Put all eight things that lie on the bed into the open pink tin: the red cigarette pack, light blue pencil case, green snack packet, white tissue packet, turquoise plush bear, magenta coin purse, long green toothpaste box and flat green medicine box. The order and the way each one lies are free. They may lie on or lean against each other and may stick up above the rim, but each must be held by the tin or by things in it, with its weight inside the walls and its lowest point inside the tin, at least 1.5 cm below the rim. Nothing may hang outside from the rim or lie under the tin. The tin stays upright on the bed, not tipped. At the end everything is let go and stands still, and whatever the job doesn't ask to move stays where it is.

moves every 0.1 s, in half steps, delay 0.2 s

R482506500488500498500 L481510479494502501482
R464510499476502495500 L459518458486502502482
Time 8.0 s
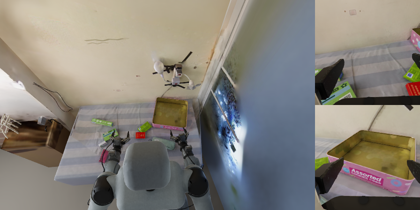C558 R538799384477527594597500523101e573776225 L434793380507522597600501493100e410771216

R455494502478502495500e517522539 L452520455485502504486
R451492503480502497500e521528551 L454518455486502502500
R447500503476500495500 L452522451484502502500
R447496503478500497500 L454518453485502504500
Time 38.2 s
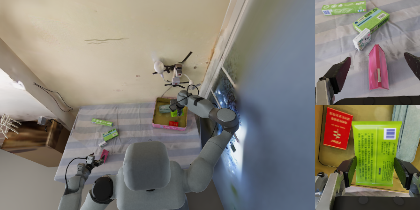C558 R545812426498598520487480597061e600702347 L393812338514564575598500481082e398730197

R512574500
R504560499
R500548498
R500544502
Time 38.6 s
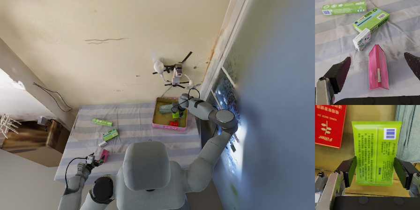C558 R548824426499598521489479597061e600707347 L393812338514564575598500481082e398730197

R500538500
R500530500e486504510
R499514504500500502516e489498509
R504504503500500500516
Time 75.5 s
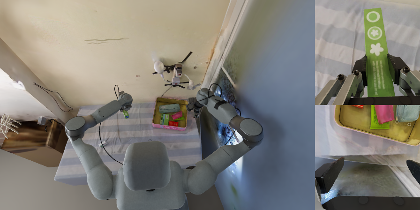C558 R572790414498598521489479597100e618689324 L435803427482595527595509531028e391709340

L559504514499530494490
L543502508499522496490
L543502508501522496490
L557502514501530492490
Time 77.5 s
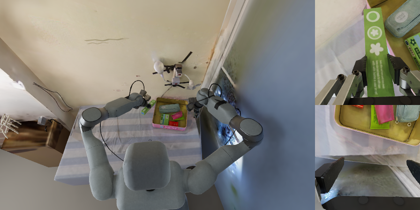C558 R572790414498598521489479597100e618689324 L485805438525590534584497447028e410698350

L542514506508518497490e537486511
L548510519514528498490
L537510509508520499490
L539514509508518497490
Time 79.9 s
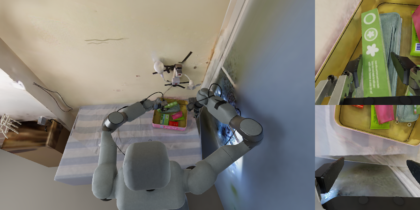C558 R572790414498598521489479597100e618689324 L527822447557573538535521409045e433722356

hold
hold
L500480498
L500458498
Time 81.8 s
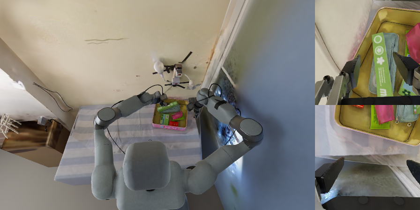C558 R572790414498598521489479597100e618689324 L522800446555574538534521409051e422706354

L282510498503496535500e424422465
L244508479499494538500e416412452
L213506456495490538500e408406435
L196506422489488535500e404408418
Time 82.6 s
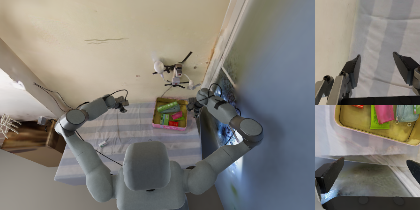C558 R572790414498598521489479597100e618689324 L415804420512594533536526411051e388677327

L364532298474478496500e429474385
L418538305475482491500e440488395
L459536329480486487500e450498406
L491532357484488486500e462504422
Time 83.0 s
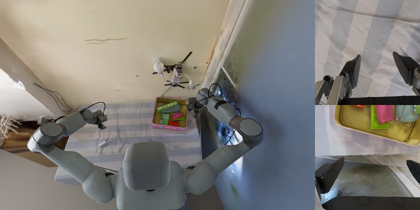C558 R572790414498598521489479597100e618689324 L389811381511598517549510414051e375672307

L509524394490492486500e473506444
L512512439493496491500e485504466
L507504477e494502485
hold
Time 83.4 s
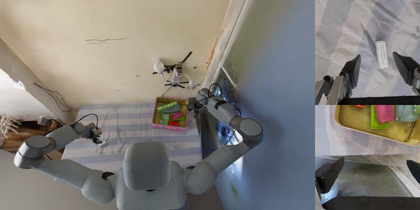C558 R572790414498598521489479597100e618689324 L390816363517598511554500416051e369672297

hold
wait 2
L502528500500492500500
L502558498500482500500
L501558492498484500500e476552497
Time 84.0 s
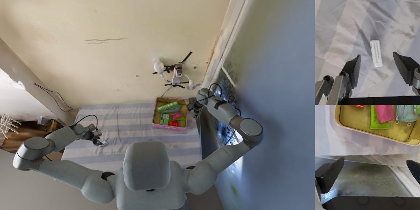C558 R572790414498598521489479597100e618689324 L390817364517598512556500417051e368674296

L501548494500494500500e478548495
L501544504
L502538500
L500530498
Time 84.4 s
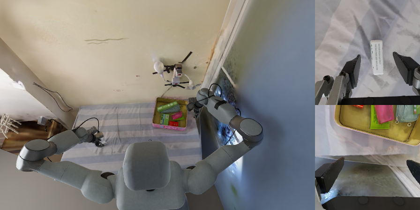C558 R572790414498598521489479597100e618689324 L390829363516598513561500421051e365682297

L500514500500500500460
L498506500500500500460
L500500502500500500460
L500500502500500500478
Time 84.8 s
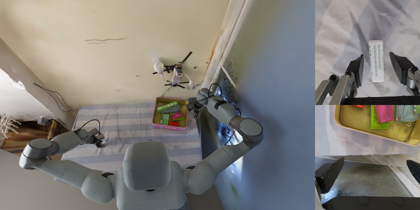C558 R572790414498598521489479597100e618689324 L390831362516598513561500421022e365684299

L500500502500500500490
L500502500500500500491
L500500500500500500491
L500500502500500500491
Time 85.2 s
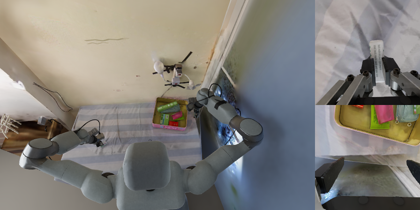C558 R572790414498598521489479597100e618689324 L390831362516598513561500421010e364683297

L500476502
L500452502
L499416504e490472438
L500396502e492466424
L507396509
L509408509502498498491
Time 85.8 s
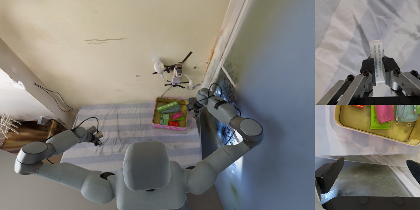C558 R572790414498598521489479597100e618689324 L390817362516598512561499421010e364679291

L505448505
L501482504
hold
hold
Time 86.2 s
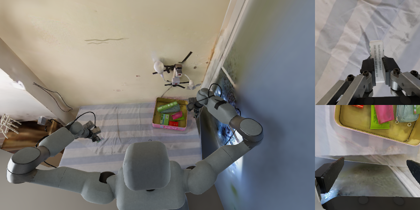C558 R572790414498598521489479597100e618689324 L391806363517598513562500421010e365674284

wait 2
L527500512500494500491
L553502523500490502491
L573502530500490500491
L552502519
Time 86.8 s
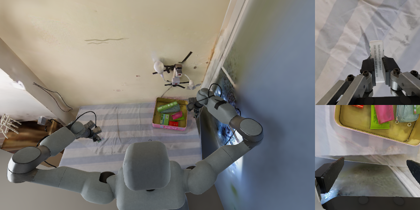C558 R572790414498598521489479597100e618689324 L395806365515598514566500425010e365674286

L550502519500494500491e531468555
L557502526500490502491e545458571
L565504525497492504491
L546506514498494500491
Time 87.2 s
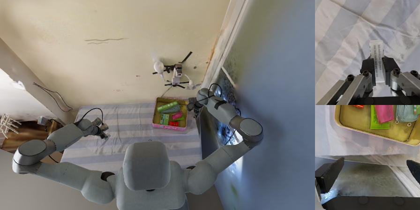C558 R572790414498598521489479597100e618689324 L407806371515598515571500429010e369671295

L550502519500494500491e541474552
L557502526500490500491e557464566
L567502527500490502491
L544506516500494502491
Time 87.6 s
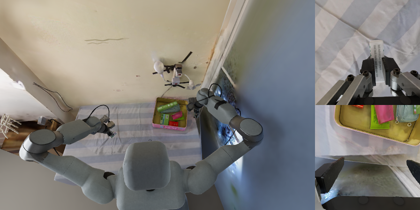C558 R572790414498598521489479597100e618689324 L419806376513598515577500436010e378667307

L548504517500494500491e552480550
L557504526500490500491e566474560
L562502531499490504491
L543502522500494502491
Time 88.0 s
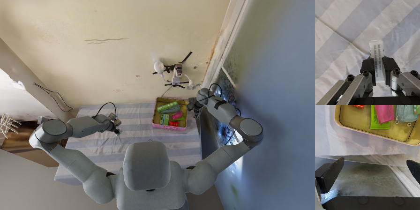C558 R572790414498598521489479597100e618689324 L430807380512598516581499442010e387664317

L547502523500494500491
L557502528500488500491e560490545
L572502532502490500491e576486551
L543502524
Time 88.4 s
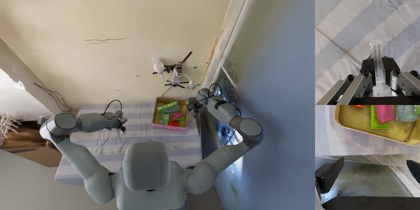C558 R572790414498598521489479597100e618689324 L440807384511598516585499447010e395662325

L543502522500494500491
L556502530500488500491
L572500536502488500491e559504538
L549500523502494500491e541504526
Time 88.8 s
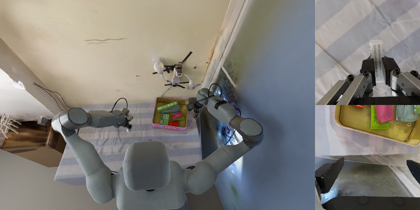C558 R572790414498598521489479597100e618689324 L452808390509598517589499454010e407662332

L547500525502494500491
L556502530500488500491
L572502534502490500491
L549502525502494500491e499534522
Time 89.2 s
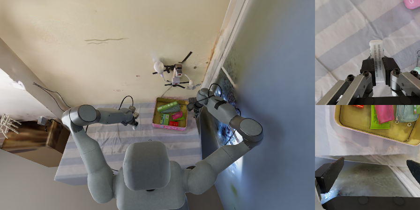C558 R572790414498598521489479597100e618689324 L461808394508598517592499460010e413664337

L549502525502492500491e487542522
L561502529500488498491
L578500531500490498491
L549500525502492498491e503538521
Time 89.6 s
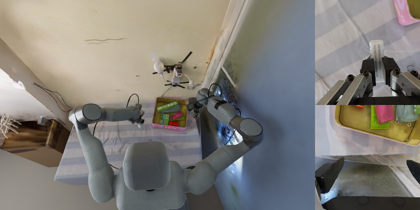C558 R572790414498598521489479597100e618689324 L472809398506598518594500466010e416670342

L549500525502492498491e493548521
L561504527500488498491
L578500531500488498491
L551500525502492498491e511544522
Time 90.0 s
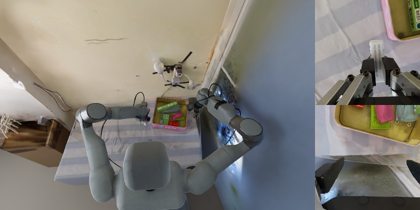C558 R572790414498598521489479597100e618689324 L485809404505598519597500474010e421678348

L547500529502492498491e499558522
L559506526500488498491
L571504528500488498491
L556520522500490498491e515576522
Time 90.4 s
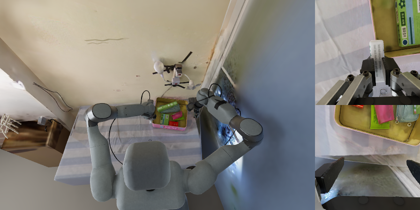C558 R572790414498598521489479597100e618689324 L495809409503598520598501481010e425688352

L542536518501492496491
L525558508
L510570503e501576508
L498562502e489578505
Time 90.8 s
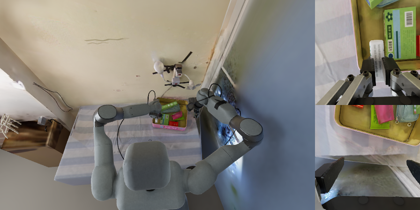C558 R572790414498598521489479597100e618689324 L502815412504598521599499485010e428699355

L501554496
L504546501
L502538500e492558497
L500530500e486562496
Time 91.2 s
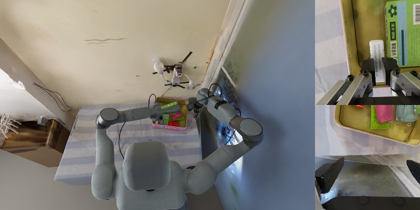C558 R572790414498598521489479597100e618689324 L502826412504598521599500485010e428711356

L502516498498498498520
L502506500500500500520
L500500502500500500516
L500500502500500500505
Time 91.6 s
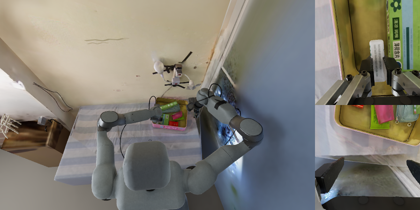C558 R572790414498598521489479597100e618689324 L502830412503598521599500484026e427717356

hold
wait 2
L500480500
L500458500
L499426504e475488494
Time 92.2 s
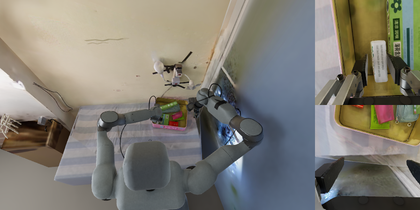C558 R572790414498598521489479597100e618689324 L502828411503598520599500485028e425716355

L499408504e471486494
L506412499501500496540
L505422495500500498540
L500454498502500500540
